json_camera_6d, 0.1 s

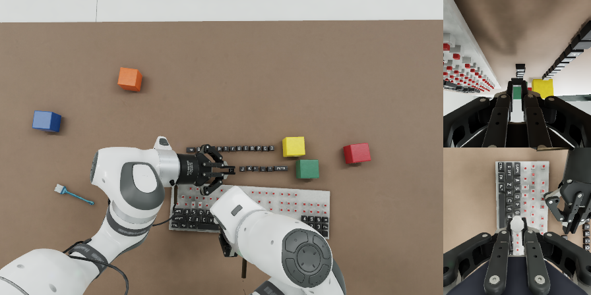R -2 167 705, -32 9 94, 6 -99 11, 15. L 22 61 818, 83 6 55, 1 -99 10, 13. Camera 867, 0 -11 -99
{"right": {"position": [-0.002, 0.167, 0.705], "rotation": [-0.945, -0.095, -0.314, 0.062, -0.992, 0.113], "gripper": 0.015}, "left": {"position": [0.022, 0.061, 0.818], "rotation": [-0.557, 0.082, 0.826, 0.006, -0.995, 0.103], "gripper": 0.013}}

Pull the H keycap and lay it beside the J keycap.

{"right": {"position": [-0.009, 0.167, 0.719], "rotation": [-0.938, -0.096, -0.333, 0.063, -0.992, 0.108], "gripper": 0.000}, "left": {"position": [0.030, 0.059, 0.837], "rotation": [-0.572, 0.096, 0.814, -0.008, -0.994, 0.111], "gripper": 0.000}}
